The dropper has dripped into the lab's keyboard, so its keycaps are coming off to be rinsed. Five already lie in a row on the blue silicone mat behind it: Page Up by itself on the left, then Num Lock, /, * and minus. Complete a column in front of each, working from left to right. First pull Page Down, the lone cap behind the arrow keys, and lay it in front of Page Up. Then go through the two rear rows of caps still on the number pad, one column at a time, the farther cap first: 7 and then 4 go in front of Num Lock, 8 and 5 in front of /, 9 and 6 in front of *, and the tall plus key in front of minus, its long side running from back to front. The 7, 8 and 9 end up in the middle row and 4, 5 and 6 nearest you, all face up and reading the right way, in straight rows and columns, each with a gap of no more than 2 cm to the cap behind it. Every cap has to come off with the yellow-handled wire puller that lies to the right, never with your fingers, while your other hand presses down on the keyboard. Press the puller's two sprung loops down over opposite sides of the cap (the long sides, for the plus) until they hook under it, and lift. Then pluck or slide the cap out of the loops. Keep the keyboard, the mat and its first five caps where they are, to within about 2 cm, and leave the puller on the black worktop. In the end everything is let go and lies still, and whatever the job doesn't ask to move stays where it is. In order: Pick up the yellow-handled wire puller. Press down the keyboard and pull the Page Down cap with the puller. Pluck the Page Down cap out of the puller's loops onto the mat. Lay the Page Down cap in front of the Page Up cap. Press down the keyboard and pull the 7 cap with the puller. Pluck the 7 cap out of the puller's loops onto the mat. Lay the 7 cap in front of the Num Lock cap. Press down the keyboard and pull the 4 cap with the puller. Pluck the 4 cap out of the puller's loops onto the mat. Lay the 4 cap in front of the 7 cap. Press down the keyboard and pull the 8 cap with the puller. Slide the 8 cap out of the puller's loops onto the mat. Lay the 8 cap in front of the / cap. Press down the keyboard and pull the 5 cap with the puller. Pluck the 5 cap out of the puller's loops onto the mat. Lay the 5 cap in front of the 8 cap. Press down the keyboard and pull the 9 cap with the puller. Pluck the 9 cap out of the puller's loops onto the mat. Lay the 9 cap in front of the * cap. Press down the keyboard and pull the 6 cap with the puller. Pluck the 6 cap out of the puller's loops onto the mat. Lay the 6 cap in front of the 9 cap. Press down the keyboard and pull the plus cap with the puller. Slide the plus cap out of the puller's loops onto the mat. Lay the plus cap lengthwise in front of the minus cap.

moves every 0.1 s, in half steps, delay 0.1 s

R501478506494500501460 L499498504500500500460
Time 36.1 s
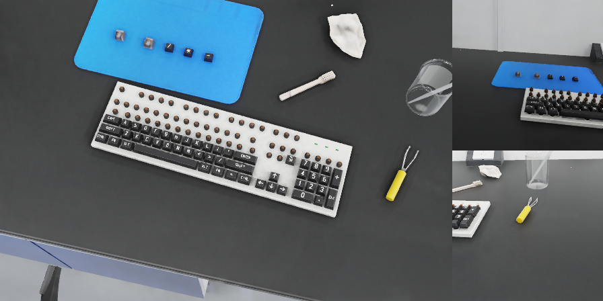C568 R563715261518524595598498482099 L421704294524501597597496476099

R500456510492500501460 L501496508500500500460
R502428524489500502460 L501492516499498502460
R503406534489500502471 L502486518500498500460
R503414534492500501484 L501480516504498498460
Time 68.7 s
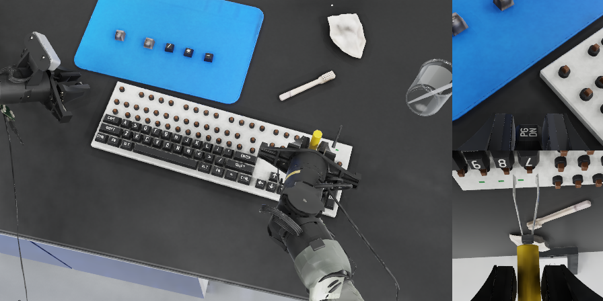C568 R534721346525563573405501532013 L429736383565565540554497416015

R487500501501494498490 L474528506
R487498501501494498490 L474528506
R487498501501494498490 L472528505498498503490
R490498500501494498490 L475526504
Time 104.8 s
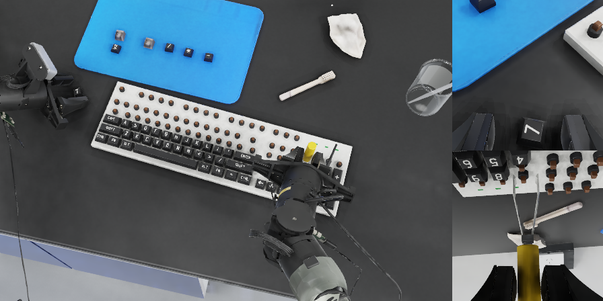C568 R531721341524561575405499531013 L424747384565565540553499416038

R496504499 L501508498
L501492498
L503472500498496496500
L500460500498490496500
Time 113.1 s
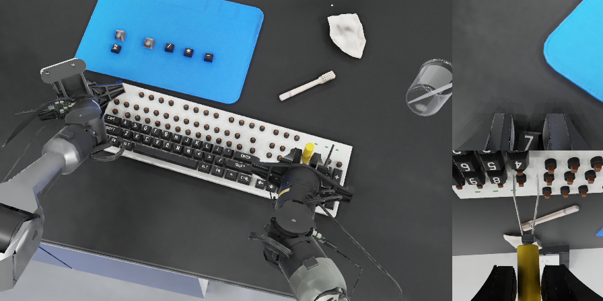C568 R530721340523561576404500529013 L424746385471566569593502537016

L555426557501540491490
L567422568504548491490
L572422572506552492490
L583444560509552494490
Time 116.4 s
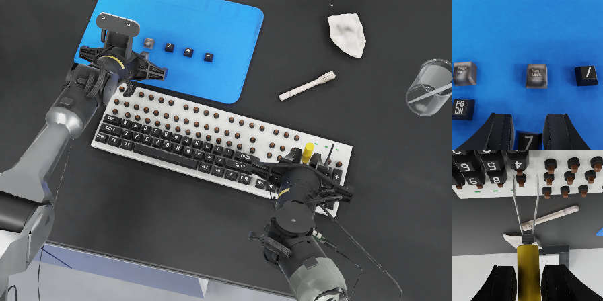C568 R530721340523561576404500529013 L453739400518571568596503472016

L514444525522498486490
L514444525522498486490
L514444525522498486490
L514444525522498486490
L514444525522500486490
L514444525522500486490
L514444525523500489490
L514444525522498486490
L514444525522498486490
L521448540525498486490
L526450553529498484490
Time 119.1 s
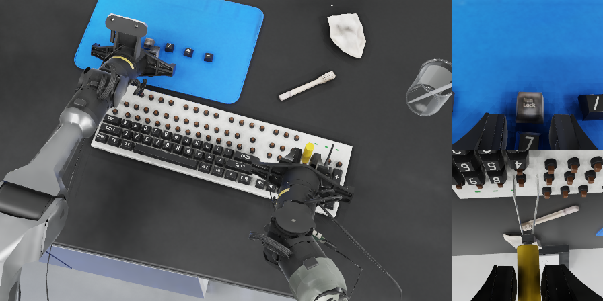C568 R530721340523561576404500529013 L456746408520564574596502472024

L513466517517500487500
L511446515515500489500
L511428515517498490500
L509412514517498490500
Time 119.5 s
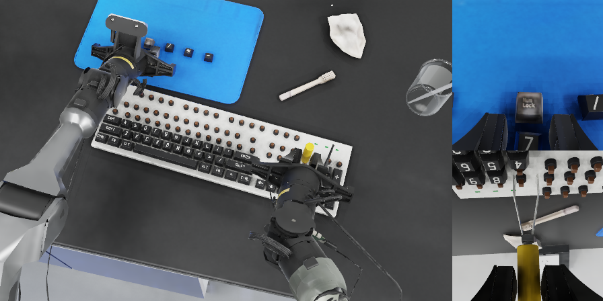C568 R530721340523561576404500529013 L456746408521565574596502472023

L511394513518498488500
L509376504519500487500
L507358497522500486500
L524374483524510488500
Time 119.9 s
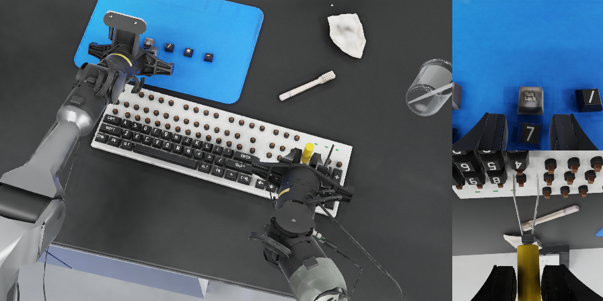C568 R530721340523561576404500529013 L455741405519567571596502472023

L542404469521520488500
L559430456515528489500
L567440452514532491500
L554436470517524490500
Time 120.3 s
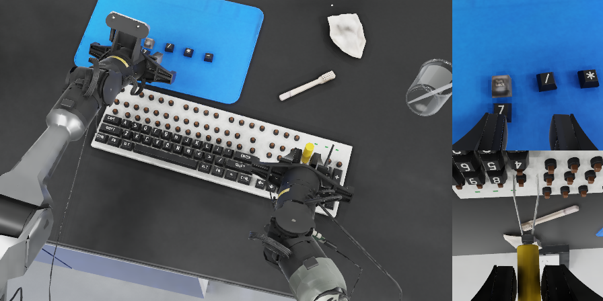C568 R530721340523561576404500529013 L461735397529569566591501459023

L552438469515524489500
L553442464511524488500
L547448470511520488500
L550448465510520490500
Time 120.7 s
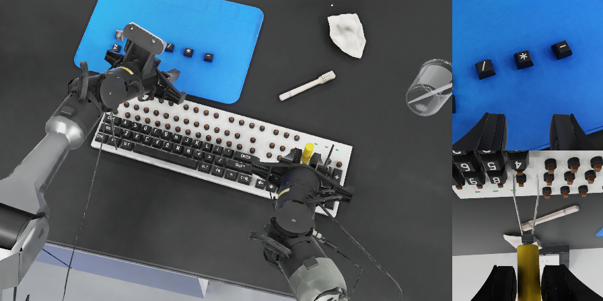C568 R530721340523561576404500529013 L469733388542570558581500442023

L555450458508522489500
L550454465508520489500
L552460459507522487487
L553468454508522486487
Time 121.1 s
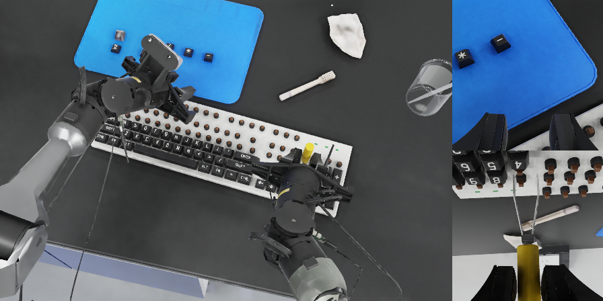C568 R530721340523561576404500529013 L478732379551571549570499428020

L548472458506520485493
L550474455506522485500
L552476449505522484500
L548478454505520484500
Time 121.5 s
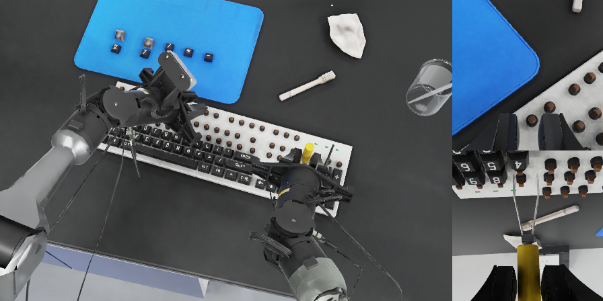C568 R530721340523561576404500529013 L485733369560570538555498417010

R502506497501500498490 L554478450505522484500
R504512495 L556480447503524482500
R504516495502500497490 L551480450503520482500
R502518497500500497490 L554480445501522481500
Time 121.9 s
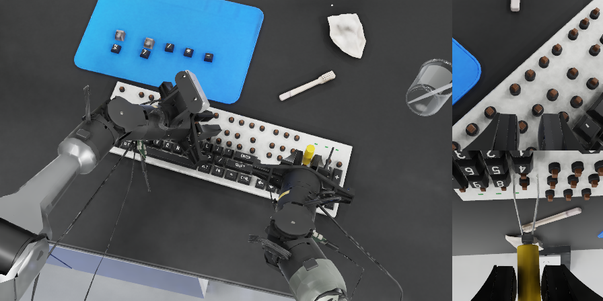C568 R531722340524561576404501529013 L492734359568568528539498408010

R500520497 L558482441500524480500
R500522497 L553480447500522480500
R502520497497500500490 L550488452498518482500
R505516496 L544500456497516483500
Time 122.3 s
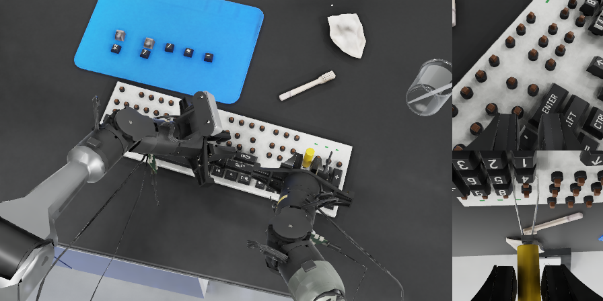C568 R531724339524560576404501529013 L499734349574565516522499402010

R514510495 L531518471495508486500
R521508495 L518534481490500490500
R529508494 L505546489487494493500
R532508493 L499550492487492498500
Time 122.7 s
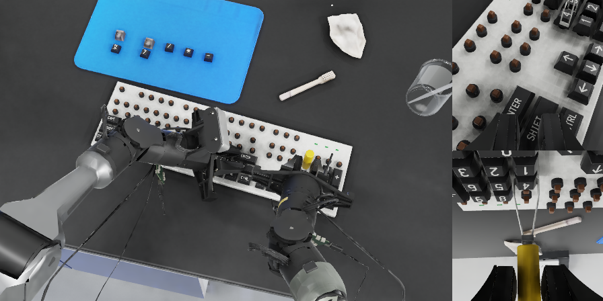C568 R531725339522561576404501528013 L502739344576565509512499401010

R526512494496504499490 L499544494488492499500
R518516496497506498490 L494558491486492502500
R512522497495506496490 L494556491486490502500
R508528496495506496490 L496554492486490502500
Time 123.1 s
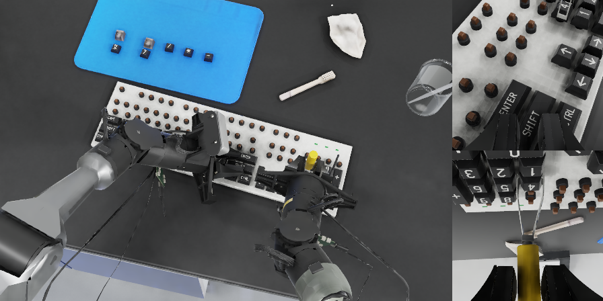C568 R532726339521561577404499527013 L502740343576564508512499401010

R505534496495506496490 L496554492484490501500
R505540494494506495490 L496554492484490501500
R506540492492506497490 L496554492486490502500
R509540491494506495490 L496554492486490502500
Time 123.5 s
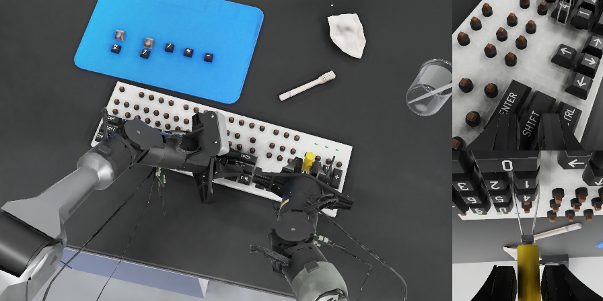C568 R531728339521561576404500527013 L502740343576564508512499401010

R511542491492506497490 L496554492484490501500
R511544488491506496490 L496554492484490501500
R510530493492506497490 L496554492484490501500
R511518495495504496490 L496554492484490501500
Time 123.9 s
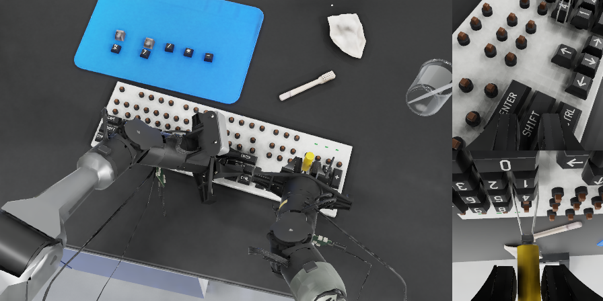C568 R531728339522560577404499528013 L502740343576564508512499401010

R510504497498504496490 L496554492484490501500
R509492501501504496490 L496554492486490502500
R508486503504504495490 L496554492486490502500
R509478504505506496490 L496554492484490501500
R508468506507506497490 L496554492484490501500
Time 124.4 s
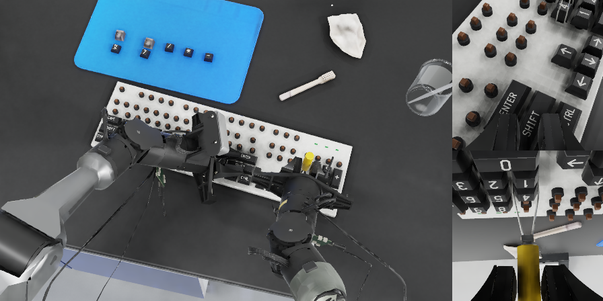C568 R531728339522560577404500527013 L502740343576564508512499401010

R509462509508506496490 L496554492484490501500
R509454509510504497490 L496554492486490502500
R510448510511506498490 L496554492486490502500
R509444511512506497490 L496554492484490501500
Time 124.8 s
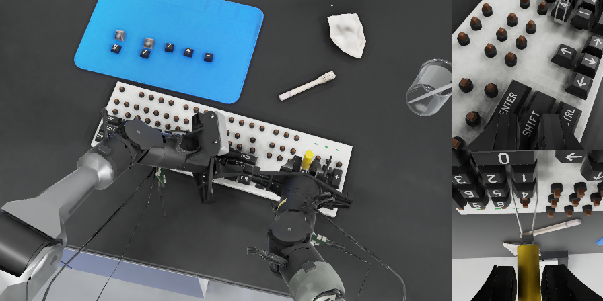C568 R531727339522560577404501527013 L502740343576564508512499401010

R509440511514506498490 L496554492484490501500
R507448507512502501490 L501526498488490496500
R506466502508498503490 L508498503491490491500
R503476500505494506490 L511472508494488488500
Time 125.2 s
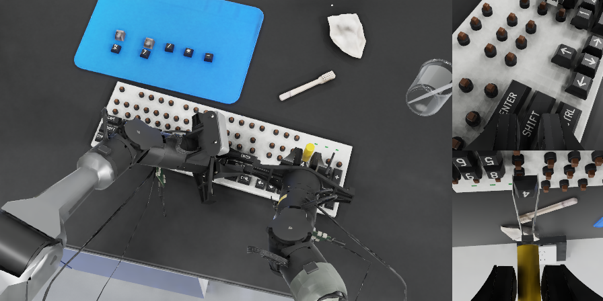C568 R530721341522556580404498527013 L502740343576564508512499401010

R503482500506490509490 L515446511493488485500
R504486501504492508490 L516442512495488486500
R504486501504492508490 L534436507500500480530
R503484500503492510490 L553436501504512474530
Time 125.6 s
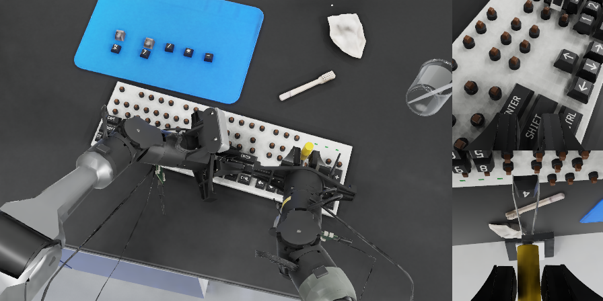C568 R529719341514555582402494521013 L503738344576564509513499401016

R503484500505492511490 L564448494505522472517
R503486500505492511490 L565462492503522472500
R503488500504494508490 L559470493500518473500
R504488501503496507490 L550470496499512474500
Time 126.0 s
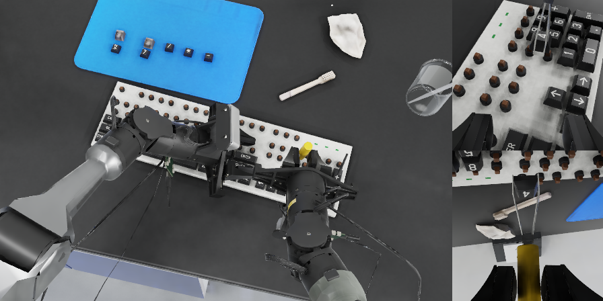C568 R528719341507555583402490515013 L510734344581559501499503400040

R507488500503498507490 L544468497498508476500
R507488500503500507490 L540464499496504478500
R507488500 L537464500496504478500
R507488500502502504490 L536462499496504478500
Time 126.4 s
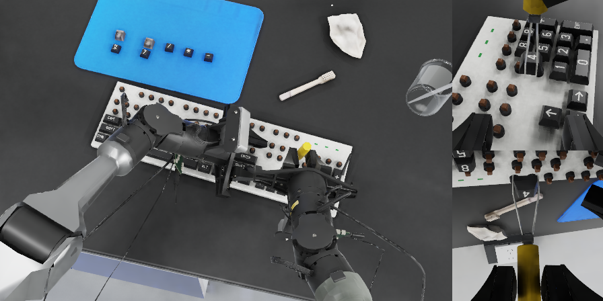C568 R528718340502555583401487511013 L514734343583555495490506401040

R509488501504500505490 L536462499496504478500
R510488500 L534462500496504478500
R512490501 L530460499494500478500
R512490501502504504490 L524460500491496481500
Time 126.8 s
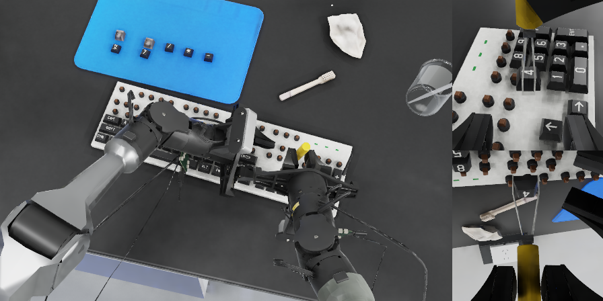C568 R527718340500555584401487508013 L517734342584554492485509402040

R512490501502506504490 L520460502491494481500
R513488502502506504490 L520460502491494481500
R513488502502506504490 L519462501493494483500
R513488502502506504490 L518462503491494481500
